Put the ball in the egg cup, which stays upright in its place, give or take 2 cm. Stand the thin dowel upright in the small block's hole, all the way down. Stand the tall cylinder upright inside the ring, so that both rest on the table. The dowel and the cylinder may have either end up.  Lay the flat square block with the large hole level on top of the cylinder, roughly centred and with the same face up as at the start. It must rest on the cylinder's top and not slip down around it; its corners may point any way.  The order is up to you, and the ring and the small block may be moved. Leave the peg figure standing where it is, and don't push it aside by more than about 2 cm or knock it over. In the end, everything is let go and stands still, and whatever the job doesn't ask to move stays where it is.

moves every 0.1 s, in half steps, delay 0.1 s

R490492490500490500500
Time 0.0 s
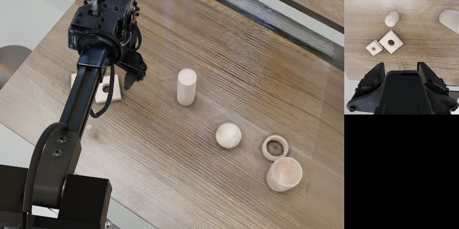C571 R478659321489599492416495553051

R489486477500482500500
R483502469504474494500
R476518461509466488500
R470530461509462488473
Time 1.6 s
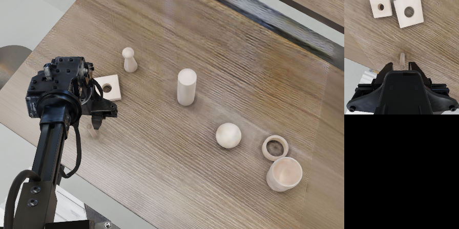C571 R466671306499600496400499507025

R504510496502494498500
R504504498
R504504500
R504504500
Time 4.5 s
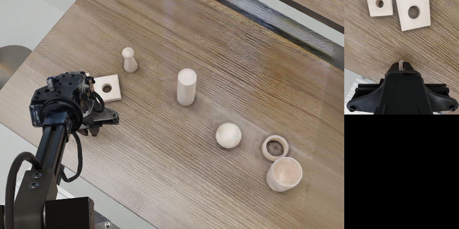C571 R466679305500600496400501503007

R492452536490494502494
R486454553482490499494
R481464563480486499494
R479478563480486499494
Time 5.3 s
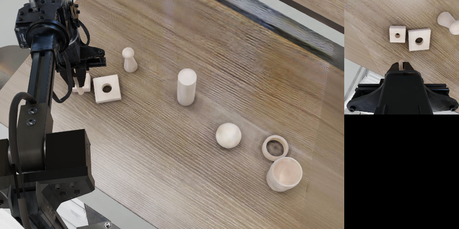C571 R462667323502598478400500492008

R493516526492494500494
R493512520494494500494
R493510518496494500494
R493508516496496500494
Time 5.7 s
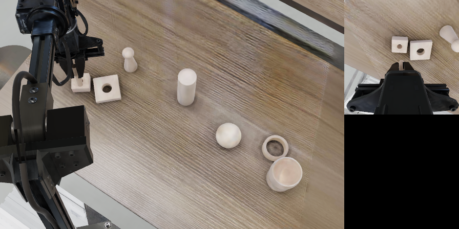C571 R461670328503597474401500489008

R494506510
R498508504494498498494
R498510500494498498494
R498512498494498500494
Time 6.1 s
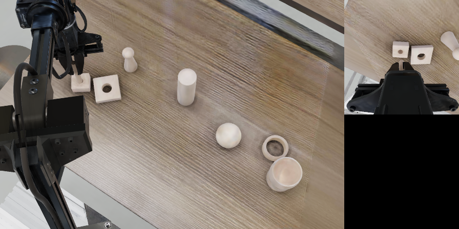C571 R460672329504596472401501488008

R498506498
hold
hold
hold
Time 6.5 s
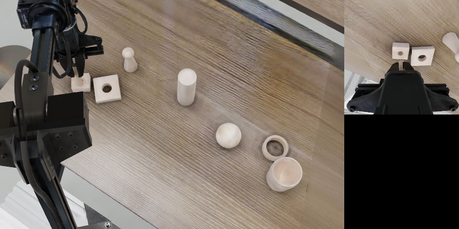C571 R460673329504595470401501488008

hold
hold
hold
hold
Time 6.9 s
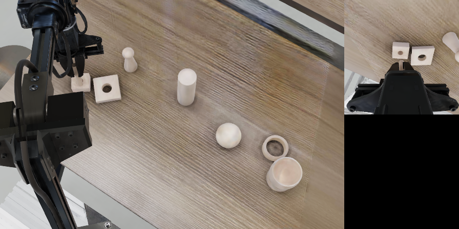C571 R460673329504595470401500487008

R498508508504498500494
R495520514
R495522512
R498518506
R498512506
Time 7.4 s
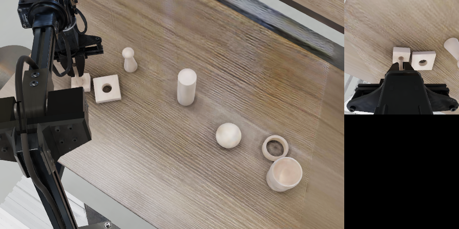C571 R460675330505595470401500486008

R500514506
R498514508
R498512508
R500516504
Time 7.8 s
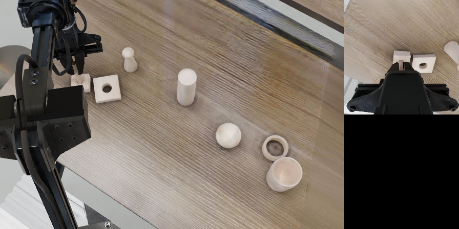C571 R460676331505596471401501486008

R500514504
R500514500510500500494
R500514496516500503494
R500510494524500503494
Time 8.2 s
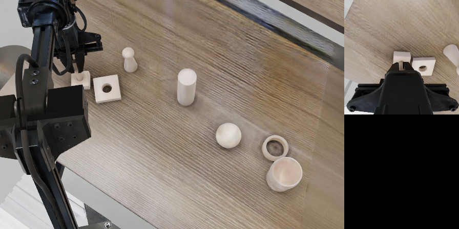C571 R459676332504598480401501486008

R500510492526500503494
R500510490526500503494
R501510488524500503494
R501510486514500503494
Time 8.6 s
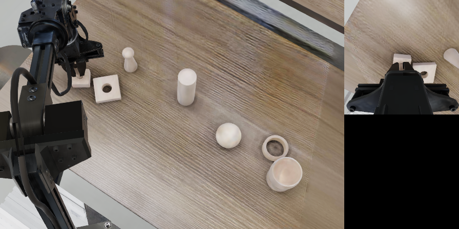C571 R460679331502600497401501486008

R500514490510500500494
R500518494
R500514496
R500514496
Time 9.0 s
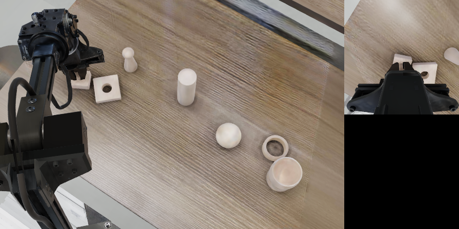C571 R460679331501600501401501486008

R500514494
R500512496
R500500500
R500500500
R502504498
R500506498
R500504500
R500504498
R500504498
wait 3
R500502498500500500518
R500502498500500500518
R500502500500500500513
hold
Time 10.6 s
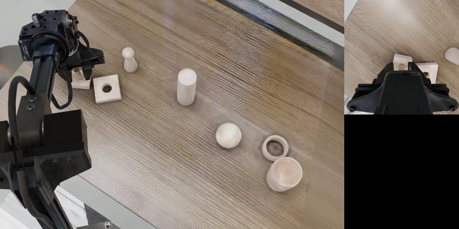C571 R460680330502600500401502486024

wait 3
R500476504
R500452506504500502500
R506434506504502502500
R514420507506504500500
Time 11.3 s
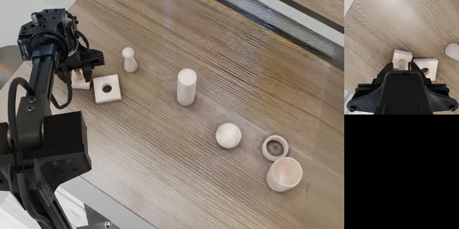C571 R460673329502600497401501486024

R542420500504508500500
R566422493502512500500
R581440490502514502520
R585458490504516502520
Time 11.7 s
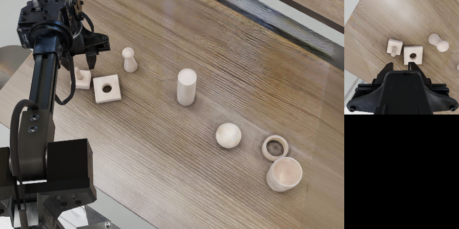C571 R468662328501600498401501488033

R573470489502514504511
R571474489500512504500
R577476488500512500500
R577480488502512500500
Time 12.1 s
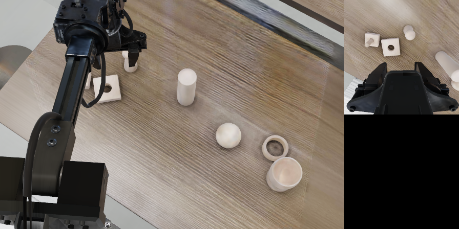C571 R481658326501600497400501493043

R579488488500512502500
R583494486498514502500
R579500486498514504500
R567506487500512504500
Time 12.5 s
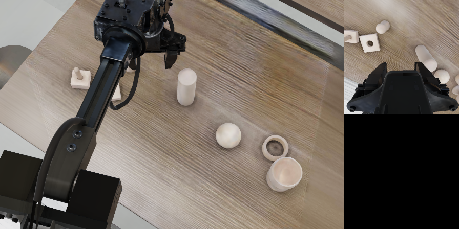C571 R495655324501600498400501498043

R556510491500510502500
R544512494500508502500
R536508496502508500500
R526506499502506500500
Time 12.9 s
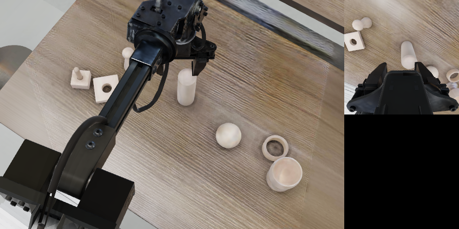C571 R503658322501600497400501502043

R514510499
R508512498
R504514496
R502514496
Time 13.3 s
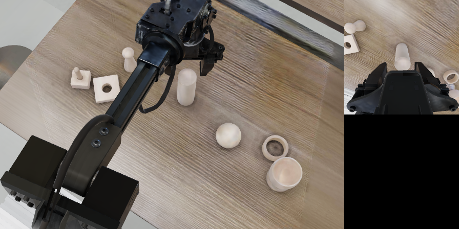C571 R505659323502600499400502503043

R500518496498502504500
R502516496
R502512498
R502506498
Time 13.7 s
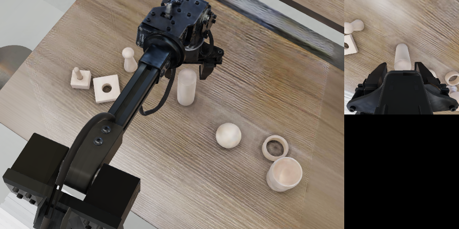C571 R505661323501600498400501503043

R502504498
R502504498
hold
hold
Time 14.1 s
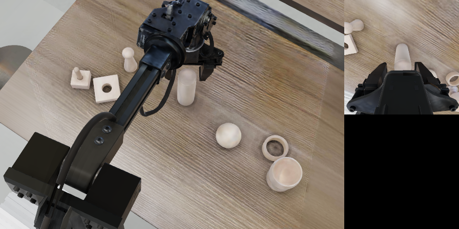C571 R505662323500600498400500504043

hold
hold
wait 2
R502518498
R504534498
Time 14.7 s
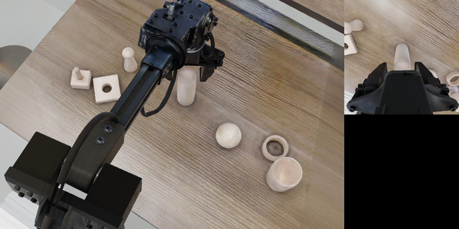C571 R505663323501600499400501504043

R502538496
R500534498
R500520500
R500510498
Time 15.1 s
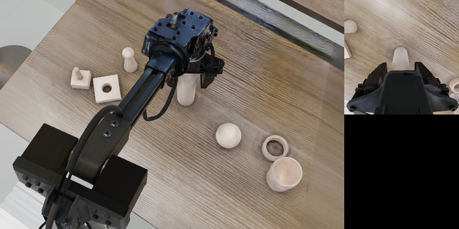C571 R505669322500600498400500504043

hold
hold
hold
hold
R500500500500500500460
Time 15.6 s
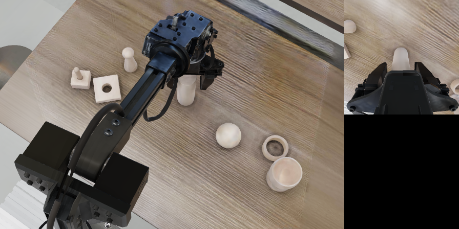C571 R505670322500600498400500504036

R500500500500500500460
R500500500500500500471
R500500500500500498472
R500500500500500500472
hold
R502476500
R504450502502502500490
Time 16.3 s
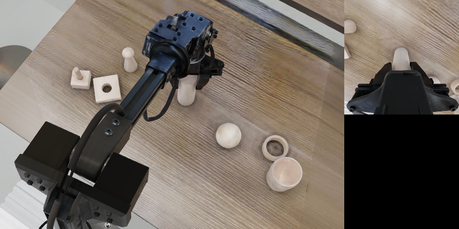C571 R505669322499600496400499504029

R518438491500504502490
R537436482500508502490
R556448469500510504490
R564464463498512504490
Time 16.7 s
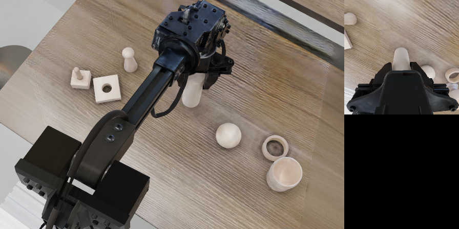C571 R510661319496600494400496505029

R560476463496512504490
R560480463496510504490
R564484459496510504490
R564486457498512504490
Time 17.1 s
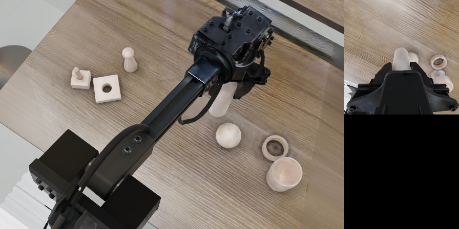C571 R521656312494600493401495511029

R564494455496512504490
R566496453494510504490
R564500455494510504490
R542500468496510502490
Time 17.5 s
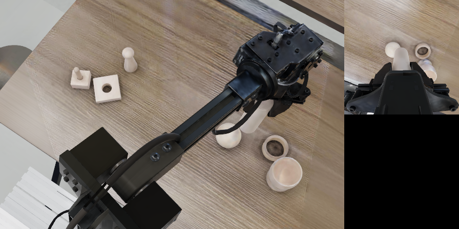C571 R533655305490599492402492516029

R533510474496508502490
R533514480
R533516482498504500490
R529514481498506500490
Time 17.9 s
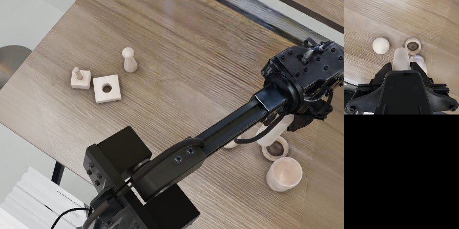C571 R538658301488599491402490520029

R521506489
R510508492
R504510496498500500490
R500510496
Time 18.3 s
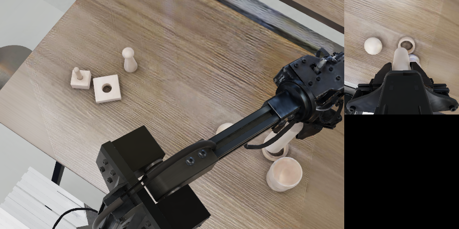C571 R541660300488599491403490522029

R500512496
R500514496
R498514496
R500508496
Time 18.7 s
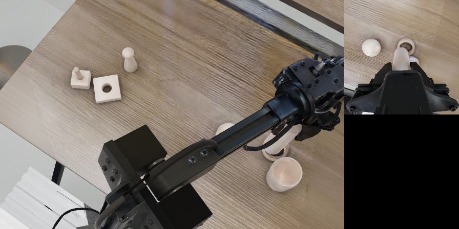C571 R541663299488599491403490522029

hold
hold
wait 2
R506510498
R510524498
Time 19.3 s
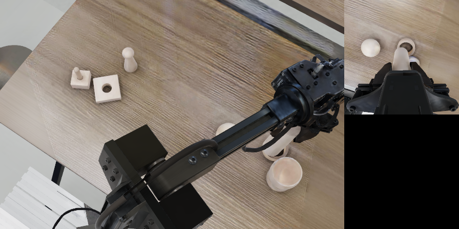C571 R542664300489599491403491521029

R508526498
R504520498
R504514500
R506512502
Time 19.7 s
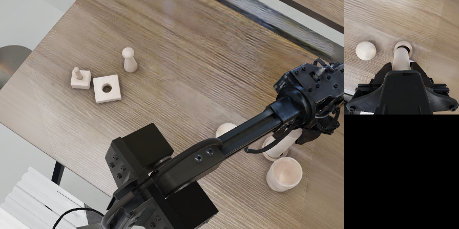C571 R543666300489599491403491521029

R506514502
R506514502498500500490
R498508502502498494490
R490506504506496490490
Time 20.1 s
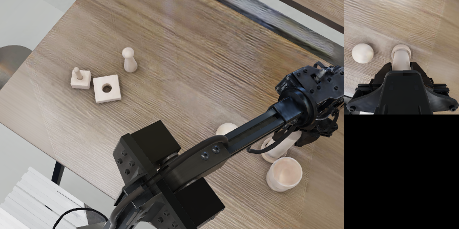C571 R543669300490599491403492521029

R486508505506496490490
R488508501506496490490
R488510499506498490490
R488512497506498490490
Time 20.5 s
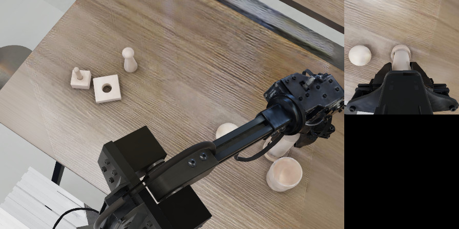C571 R542670299498600497402499521029

R490512500
R494508500
R496510500
R496510500
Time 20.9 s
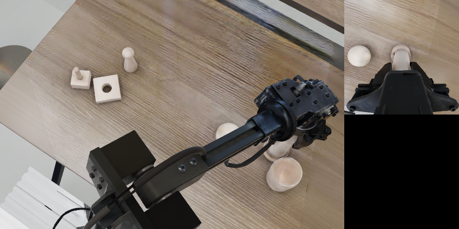C571 R542670299501600498402502520029

R500500500500500500490
R500500500
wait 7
R500502500500500500516
R500502500500500500516
R500502500500500500514
R502496500
R502494500
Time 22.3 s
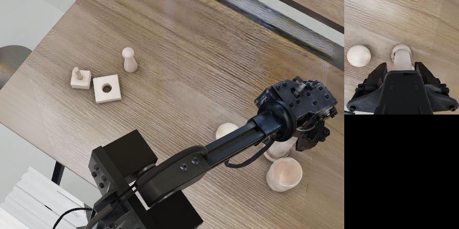C571 R542671298501600498402501520044

R500496502
R500496502
R502472502
R504448502502500496500
R496436506502498498500
R493426512502496496500
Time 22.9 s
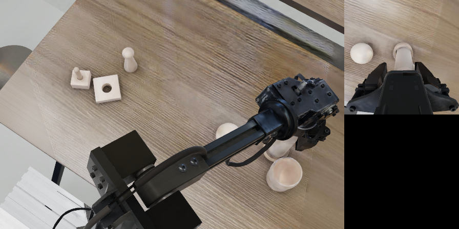C571 R541664298499600497402499520044

R465446512500498498508
R437472515500502500508
R435482513
R439508515
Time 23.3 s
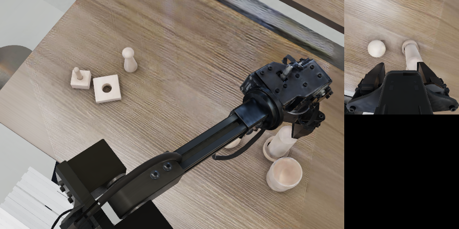C571 R532659301500600498402500519051

R445532517
R453536516
R465536512
R480536509502500500500
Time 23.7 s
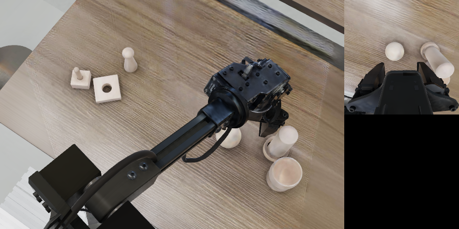C571 R525666303500600498402500519051

R484534505
R486530503500502504500
R488524503
R492516504
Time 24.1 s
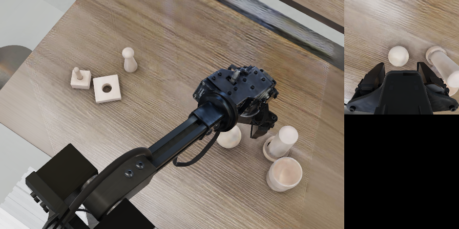C571 R523670303501600499402502518051

R494516504
R496516504
R496518502
R494518502
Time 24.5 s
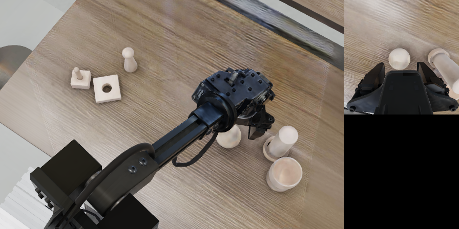C571 R523673303502600499402502518051

R494518502
R496512502
R494508502
R496504502
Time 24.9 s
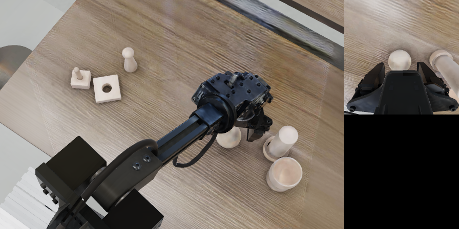C571 R523674303501600498402502518051

R496502502
R496502502
R498502502
R498502502
hold
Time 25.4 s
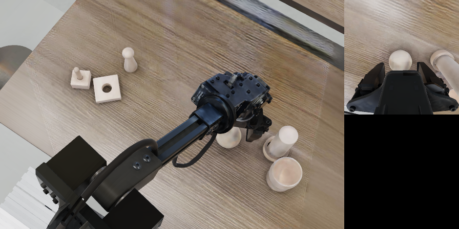C571 R522675303501600498402501518051

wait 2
R498518502498500502500
R498536502
R496542500
R496538498
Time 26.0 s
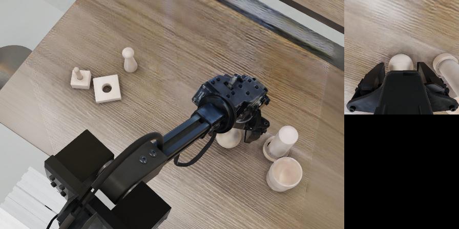C571 R522680304500600498402501519051

R500522500
R500512498
R498504498
hold
